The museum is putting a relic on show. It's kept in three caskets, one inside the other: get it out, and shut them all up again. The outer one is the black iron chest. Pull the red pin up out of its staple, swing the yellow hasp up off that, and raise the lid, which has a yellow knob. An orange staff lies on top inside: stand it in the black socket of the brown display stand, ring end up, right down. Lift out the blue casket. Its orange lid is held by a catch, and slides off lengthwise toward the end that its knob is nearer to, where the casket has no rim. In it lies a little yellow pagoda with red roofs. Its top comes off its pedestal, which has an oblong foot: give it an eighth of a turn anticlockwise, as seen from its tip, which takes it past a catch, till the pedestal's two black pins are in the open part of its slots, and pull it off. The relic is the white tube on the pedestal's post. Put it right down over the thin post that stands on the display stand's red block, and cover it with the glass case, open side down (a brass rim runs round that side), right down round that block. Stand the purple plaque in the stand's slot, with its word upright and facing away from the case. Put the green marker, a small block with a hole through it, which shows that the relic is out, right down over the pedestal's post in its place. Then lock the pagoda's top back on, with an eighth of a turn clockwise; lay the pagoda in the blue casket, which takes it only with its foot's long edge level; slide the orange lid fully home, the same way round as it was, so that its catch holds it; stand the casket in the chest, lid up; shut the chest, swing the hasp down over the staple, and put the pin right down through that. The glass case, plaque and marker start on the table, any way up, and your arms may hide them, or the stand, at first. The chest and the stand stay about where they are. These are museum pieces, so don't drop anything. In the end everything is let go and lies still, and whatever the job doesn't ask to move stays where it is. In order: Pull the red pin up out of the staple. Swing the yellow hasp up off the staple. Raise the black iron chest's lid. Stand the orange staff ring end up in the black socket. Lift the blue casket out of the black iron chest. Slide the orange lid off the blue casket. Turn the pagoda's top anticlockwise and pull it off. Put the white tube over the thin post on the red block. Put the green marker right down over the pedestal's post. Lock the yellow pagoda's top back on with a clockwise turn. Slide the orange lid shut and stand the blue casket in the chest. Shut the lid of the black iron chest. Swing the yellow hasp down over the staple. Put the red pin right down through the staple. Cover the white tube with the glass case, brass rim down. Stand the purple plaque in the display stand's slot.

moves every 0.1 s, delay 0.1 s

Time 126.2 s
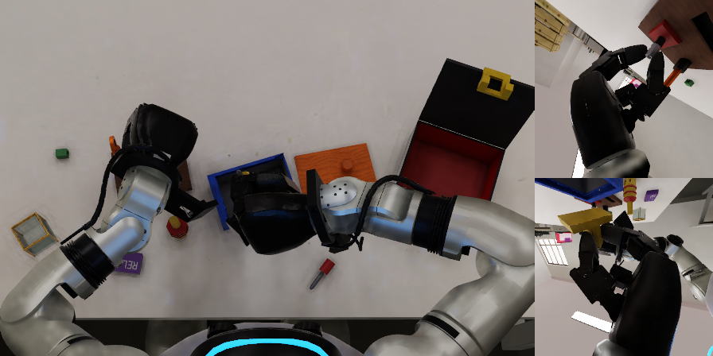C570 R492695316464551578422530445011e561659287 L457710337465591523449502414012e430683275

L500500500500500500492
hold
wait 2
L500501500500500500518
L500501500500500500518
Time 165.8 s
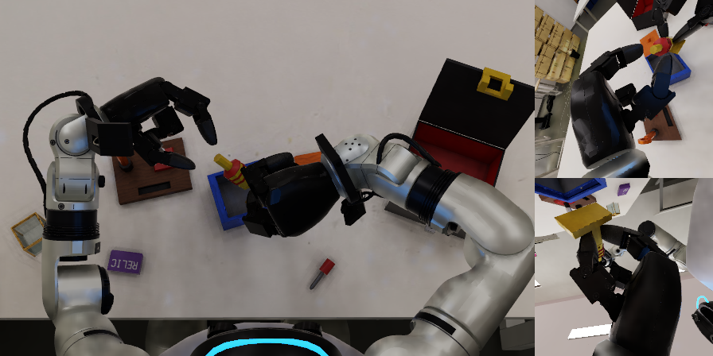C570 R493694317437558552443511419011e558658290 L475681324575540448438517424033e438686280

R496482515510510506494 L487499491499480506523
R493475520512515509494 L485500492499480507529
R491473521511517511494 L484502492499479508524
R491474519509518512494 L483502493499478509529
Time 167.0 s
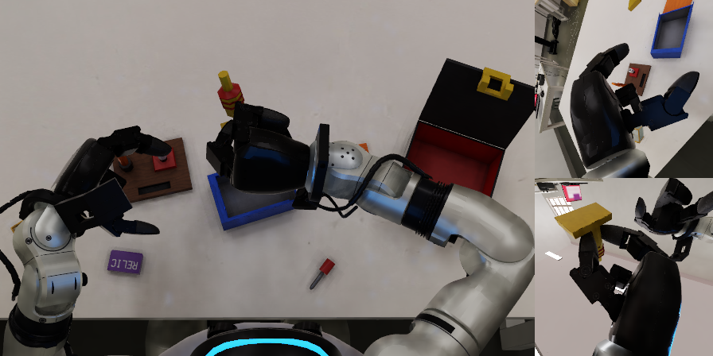C570 R488676333467529590406499466011e558662289 L464682313584553495493503400087e428690260

R505482511497518513494 L492502504501495503505
R506484510496518513494 L492502504500495503505
R507487509495518513494 L493502503501496503505
R508489508494518513494 L495502502500497502505
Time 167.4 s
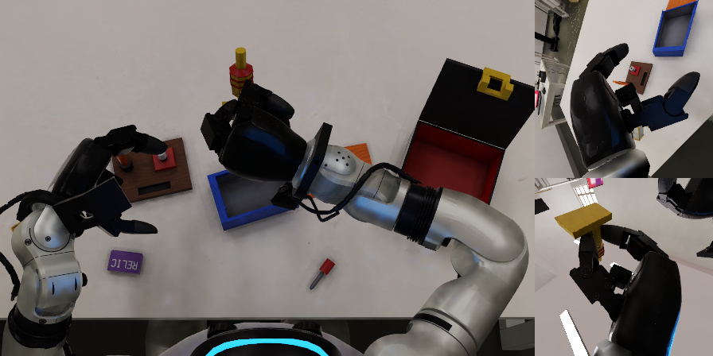C570 R490671337484530594402484489011e556665289 L462682313584554498495503400088e428690260

R509491507493517512494 L497501501500498501505
R509493505492517512494 L498501501
R509495504492516512494
R508498503491516512494
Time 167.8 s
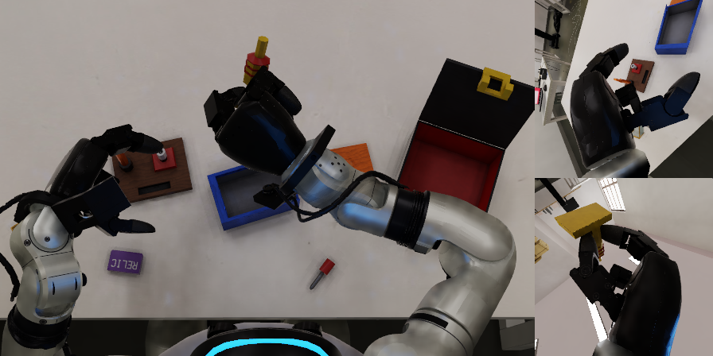C570 R492670340499539592405471512011e554668290 L462682314583555499497503400088e428690260

R509500502490516512494
R508502501490515512494
R508503500490515511494
R507504498489514511494
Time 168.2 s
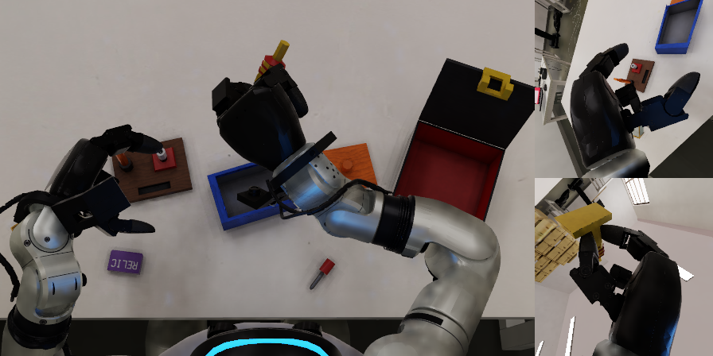C570 R495672340510554583414462535011e551671291 L461682314583556500497503400088e428690259

R507505497489514511494
R506507496489513511494
R505508495488512511494
R503510494488512510494
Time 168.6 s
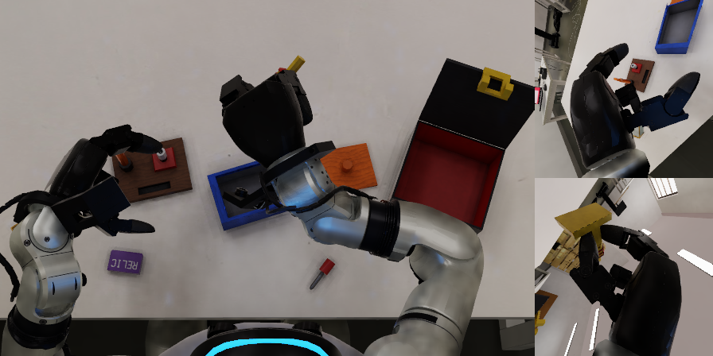C570 R497677339515570570427460555011e547675291 L461683314583556500497503400088e428690259

R502511492487512510494
R501512492487512510494
R502513491487511510494
R499514490486510510494
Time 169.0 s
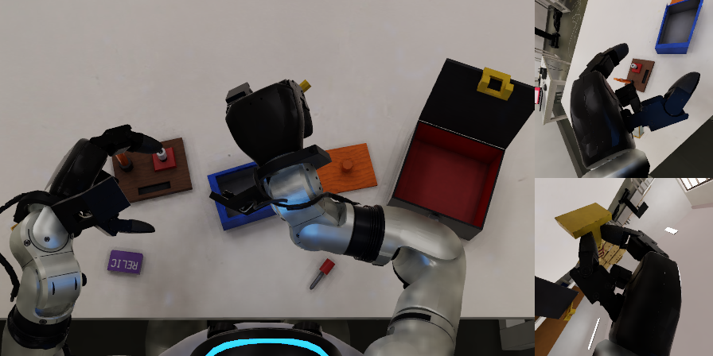C570 R497682336515584553440465572011e543678291 L461683314583556500497503400088e428690259

R497515489486510510494
R494515487485509510494
R493516486485509510494
R492515486486508510494
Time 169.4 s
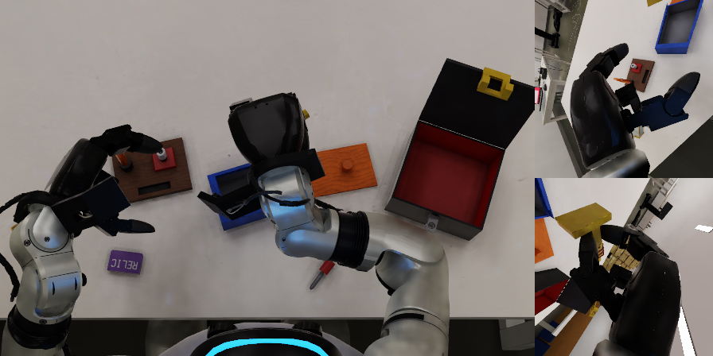C570 R495689331509594532453476585011e539681290 L461683314583556500497503400088e428690259

R492513488488507509494
R493510491491505507494
R494508492494503505494
R494506493495502504494
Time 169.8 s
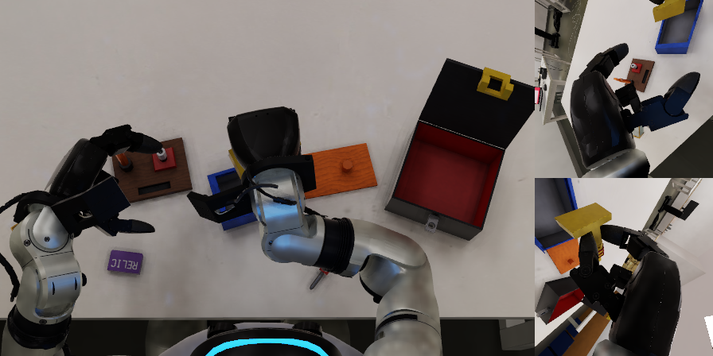C570 R492694327500599515462486591011e535684289 L461683314583556500497503400088e428690259

R494504494497502503494
R494503495497502502494
R495503496498501502494
R495504496498501502494
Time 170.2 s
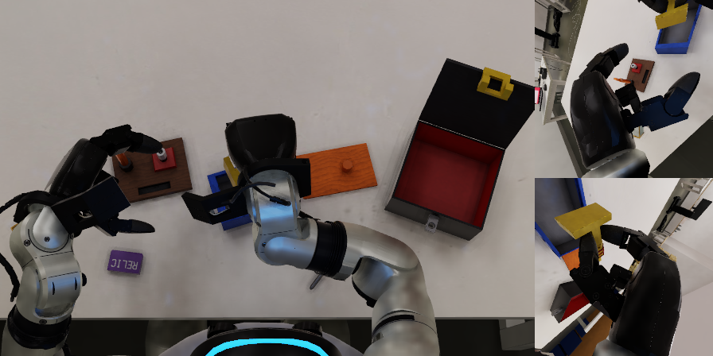C570 R490696325496600508465491593011e533685288 L461683314583556500497503400088e428690259

R495504495498501502494
R496502496
R498500498
R499499499
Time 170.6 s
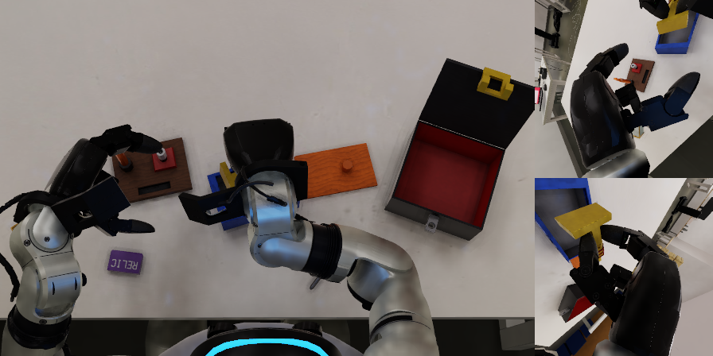C570 R489698323494600503467495594011e531686288 L461683314583556500497503400088e428690259

R498499499
R498498499
R498498499
hold
hold
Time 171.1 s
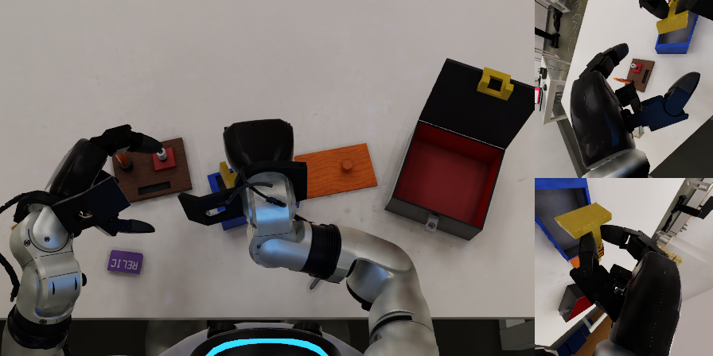C570 R489698324494600505467494594011e531686288 L461683314583556500497503400088e428690259

R498503498499499501494
R497506497
R497508497498500502494
R497508498497500502494
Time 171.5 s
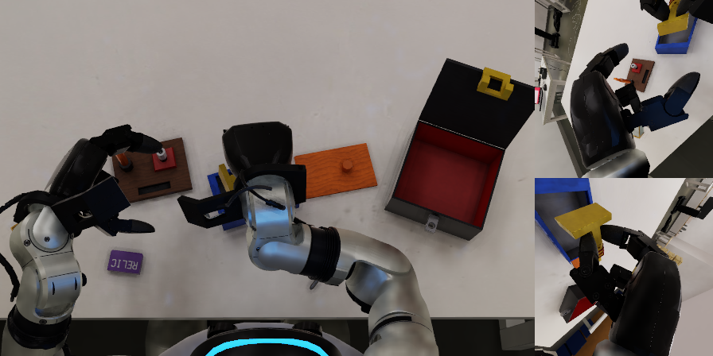C570 R488699323493600504466494594011e531687287 L461683314583556500497503400088e428690259

R497509498497501501494
R497509498497501501494
R498506499
R500504499
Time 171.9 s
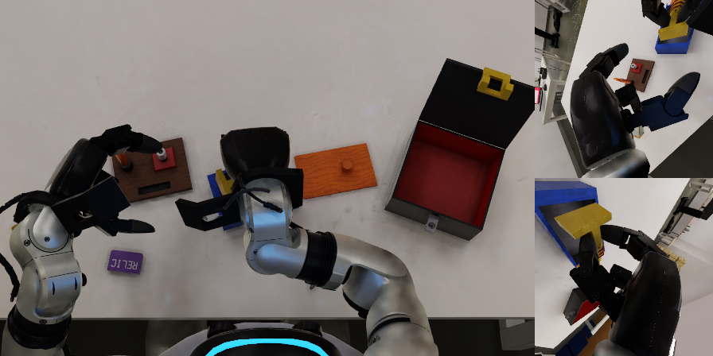C570 R487701322492600502467496594011e530688286 L461683314583556500497503400088e428690259

R500502499
hold
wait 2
R500503500501501498494
R500504500504503495494
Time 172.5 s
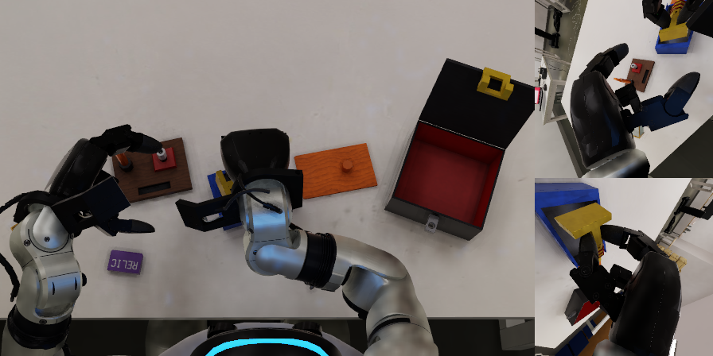C570 R487702322492600501467496594011e530689285 L461683314583556500497503400088e428690259

R500504501507505492494
R500504502508505492494
R501504502506504494494
R501505502504502497494
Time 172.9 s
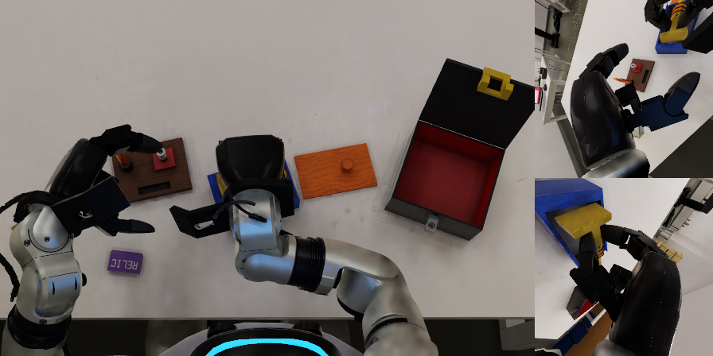C570 R487704322500600507471493595011e528689285 L461683314583556500498503400088e428690259

R501505501
R500506501
R499507500
R499506500
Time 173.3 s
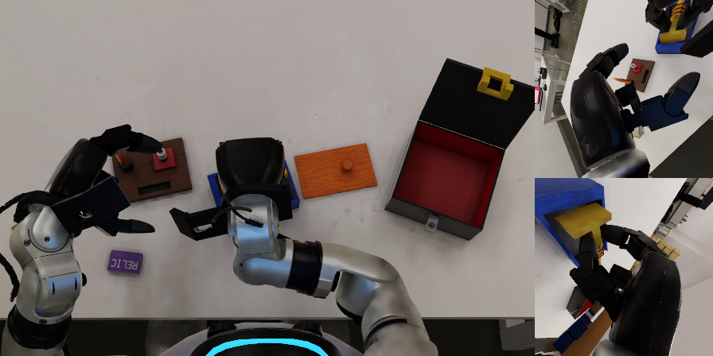C570 R487706322501599510472491596011e528690284 L461683314583556500498503400088e428690259

R499506500
R499508500
R499508499
R499507499
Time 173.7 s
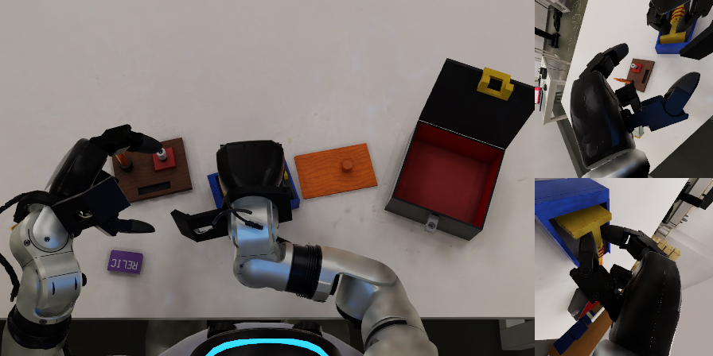C570 R487708322501600510472491596011e527691283 L461683314583556500498503400088e428690259

R499507500
R499507500
R499508500
R499508499
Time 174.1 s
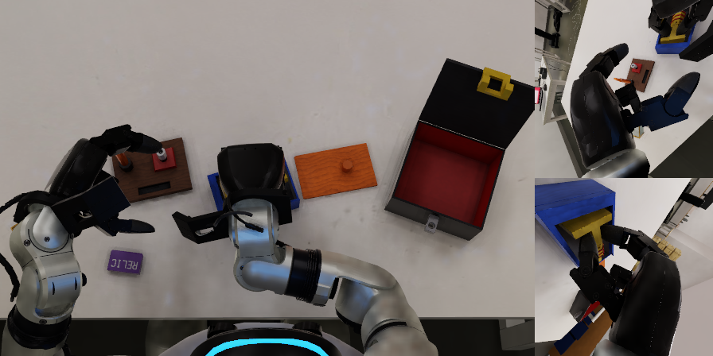C570 R488710322501600510472491596011e527692282 L461683314583556500498503400088e428690259

R499508499
R499507499
R498508499
R498507499
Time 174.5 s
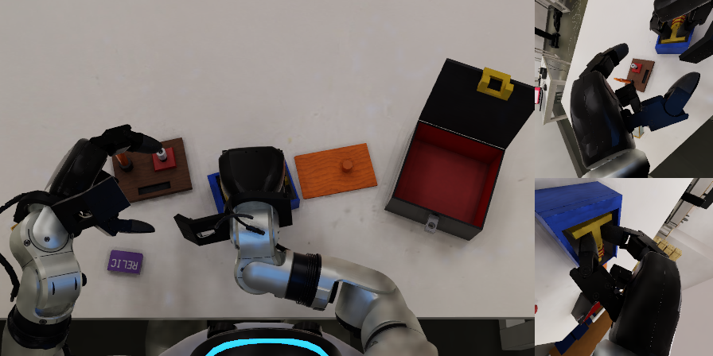C570 R488713322501600510473491596011e527693281 L461683314583556500498503400088e428690259

R498504500
R499503499
R500503499
R500502499
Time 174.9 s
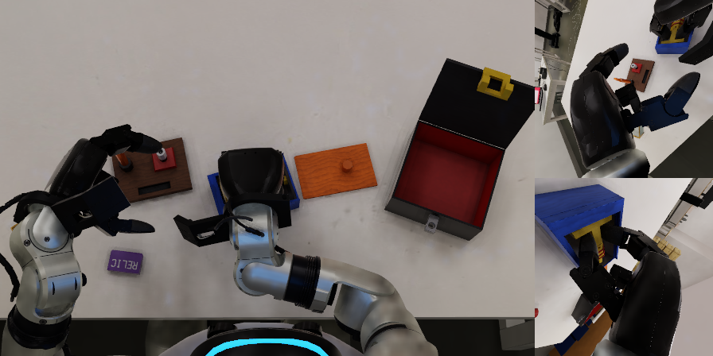C570 R487714322501599511472490596011e527693280 L461683314583556500498503400088e428690259

R500503498
R500503498
R500502498
R500502498
R500502498498500500514
R500502499499500500511
R500502499499500500507
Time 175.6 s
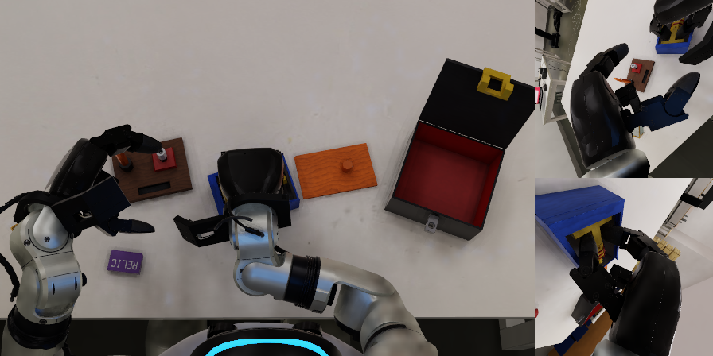C570 R487714322501599510472490595011e527693280 L461683314583556500498503400088e428690259

hold
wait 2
R500487500
R500474500
R507462503502496499505 L504504504498495502500
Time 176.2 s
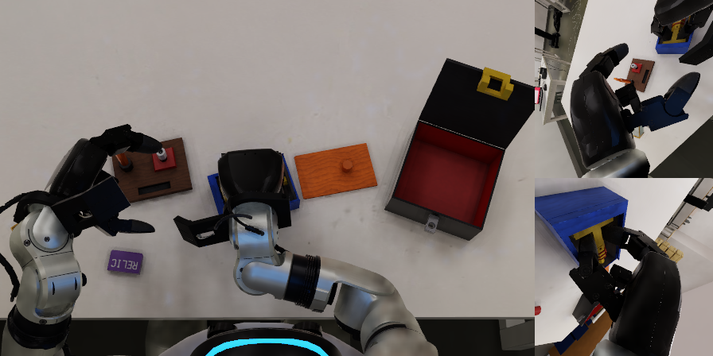C570 R487713321502600507472494596012e528692281 L461683314583556500498503400088e428690260

R513458506504493499505 L508509508495490503500
R513467505502493500500 L508509508495489504500
R517472506502490500507 L510516506496487505500
R525475508501486499507 L514523505497486505500
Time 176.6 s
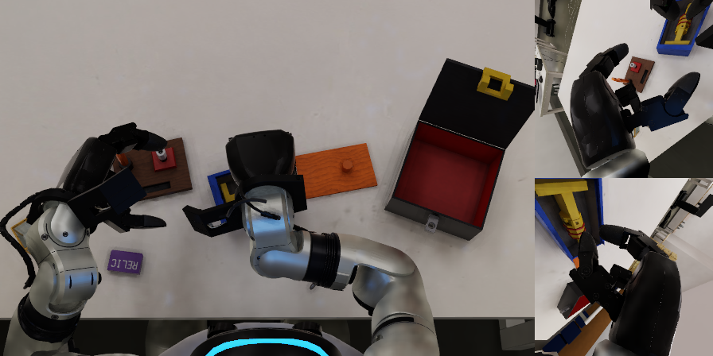C570 R492702323503600508466494594012e534687286 L464685316581558505507498400088e429690263

R524477509502486499506 L514521504498488505500
R520482508502485500507 L515524502501488505500
R521486510502485500507 L517529501503487505500
R523489510501486499507 L518529499504488504500
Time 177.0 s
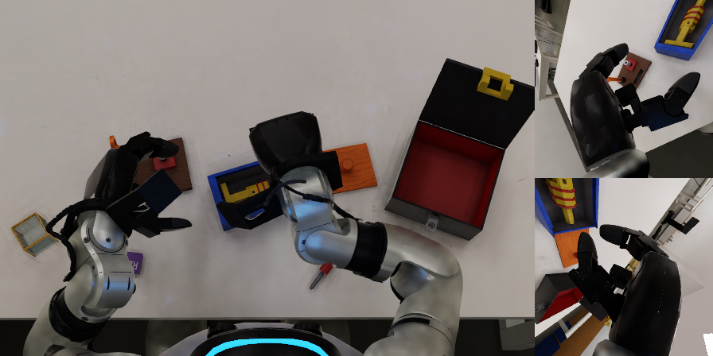C570 R502698325505600508451496587015e546683286 L469694317577562515522497403088e434693265

R524494510501483500508 L510516500503492504500
R530499511502481499507 L503506501502496503500
R522499509502486500506
R520503510502487501508
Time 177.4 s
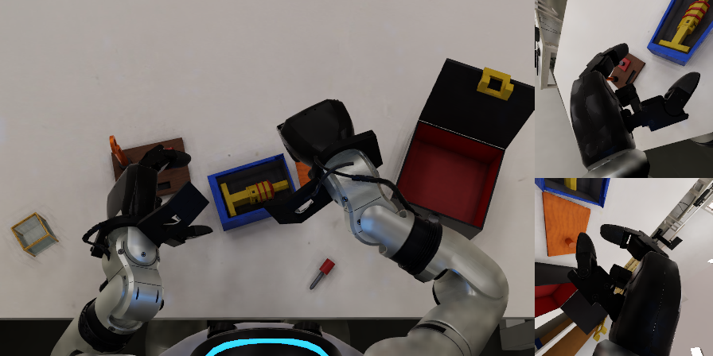C570 R512699328508599507436499577017e557679281 L473700317574564523531499405088e439697263

R521508511502487501508
R526510511501488499507
R519509510501489501506
R515508509502492501505
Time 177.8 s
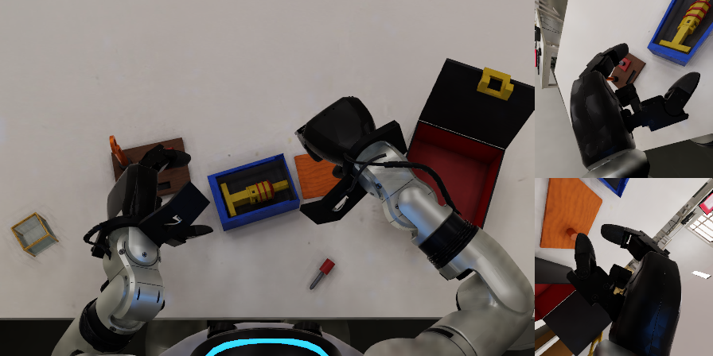C570 R519704330508599508424501566020e562676278 L473700317573564524531500405088e439697263

R513507508502495501505 Le506504499
R511505507502496500505 Le507504498
R510503506502497500505
R509501506
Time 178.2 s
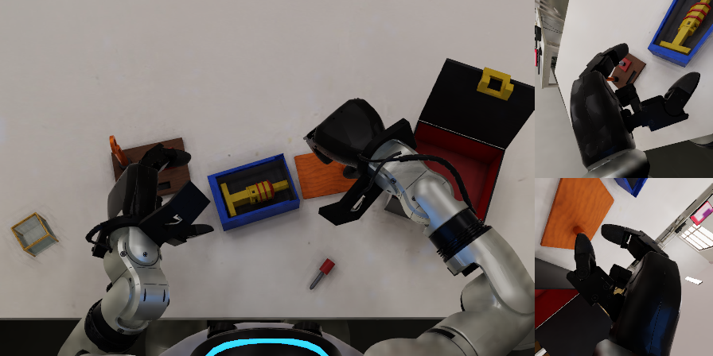C570 R523709331507599508419501559021e563676278 L473699317573564525532501405088e441698262

R508499507503498501500 L501501498
R508499507 L501501498
R509499507502499500500
R508497508503499500500
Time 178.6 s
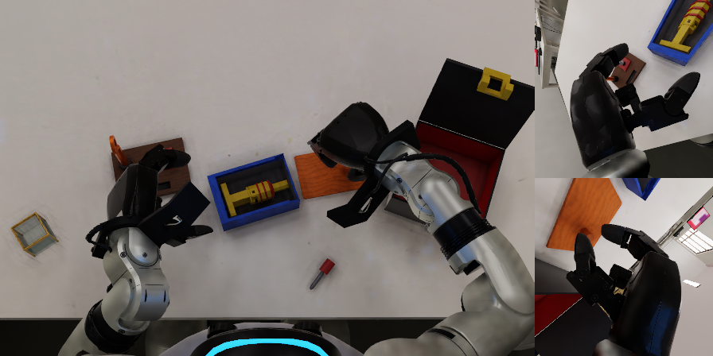C570 R524712331506600507417501556021e563675278 L473700317573564524531500405088e441698262

R506495507 Le507503498
R504493507503500500500 Le506503498
R503491507503501501500
R503491507503501501500
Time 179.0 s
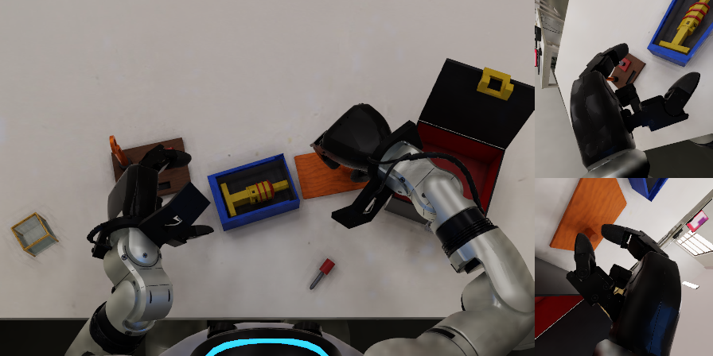C570 R526714332507600507416502555021e563675278 L473699317573564524531500405088e442699261

R502490507503501501500
R502490507504501501500
R502492506503501501500
R502495504
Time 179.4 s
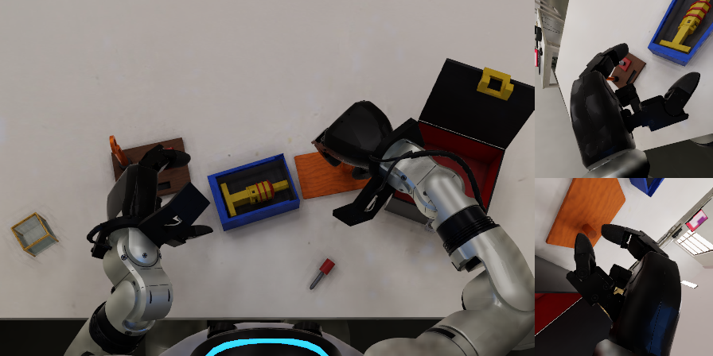C570 R526712333507599509416501555021e563675278 L473699317573564524531500405088e442699261

R501497502
R501498501
hold
hold
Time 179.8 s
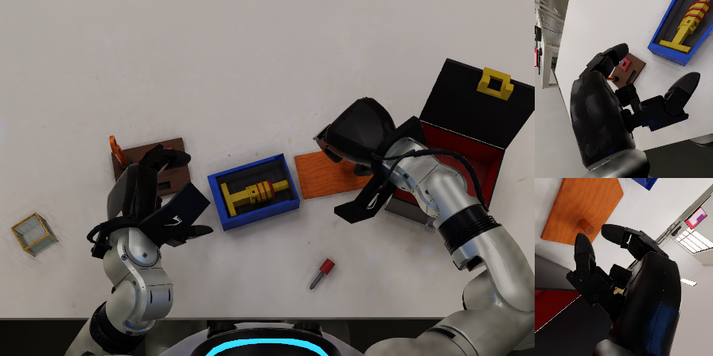C570 R526711333507599510417500556021e563675278 L473699317573564524531500405088e442699261

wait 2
R500505501
R500509502
R501512503
R500512501
R499509500
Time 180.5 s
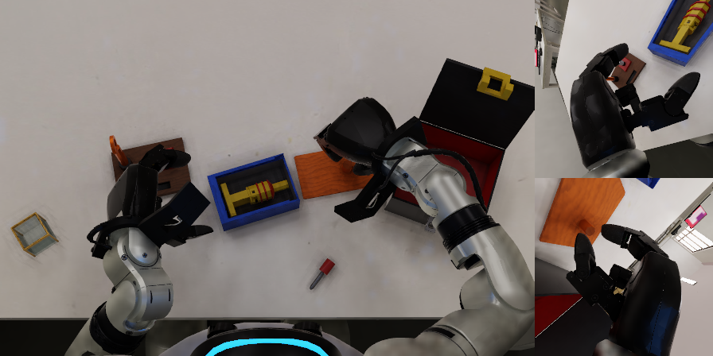C570 R527713334506599510417499556021e562675279 L473699317573564524531500405088e442699261

R499509500
R500510500
R500511500
R500509499
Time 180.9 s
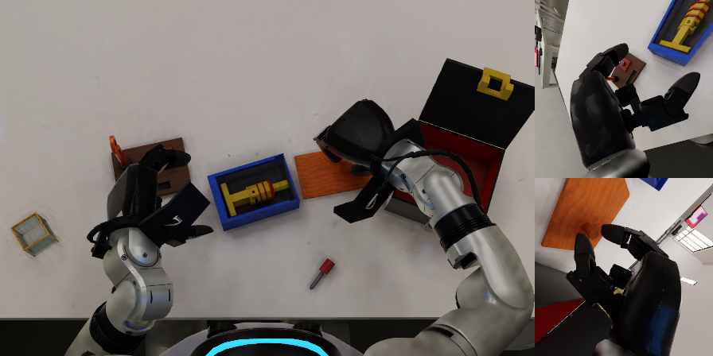C570 R527716335506599511417499556021e561676279 L473699317573564524531500405088e442699261

R499506498499500499477
R499504498499500499477
R499503498499500499487
R498503498499500500493
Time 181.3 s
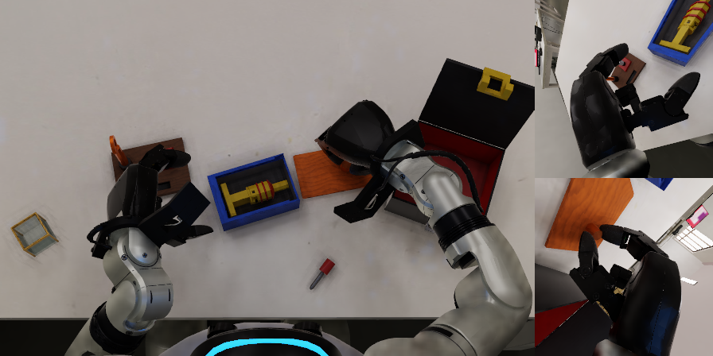C570 R527717335506599511417499556012e561676279 L473699317573564524531500405088e442699261

R498504497499500500493
R499503498499500500493
R499503498
R500503498
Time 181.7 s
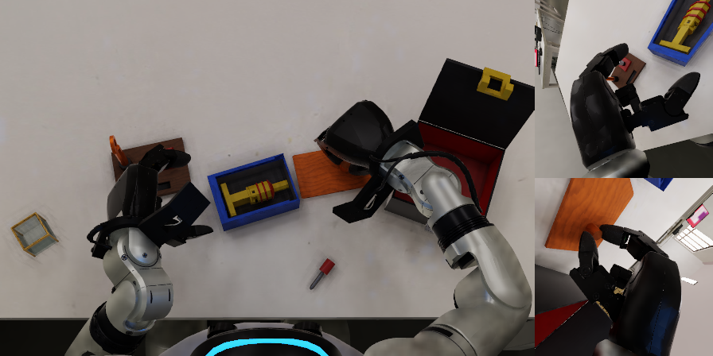C570 R527717335506599511418499557012e561676279 L473699317573564524531500405088e443699261

R499503498
R499503498
R500502498
R500502498
R499502498
R500503498
R500497498 L506513502
R500492498 L510524502
R500490498 L510523503
R500485500500499500493 L509518504
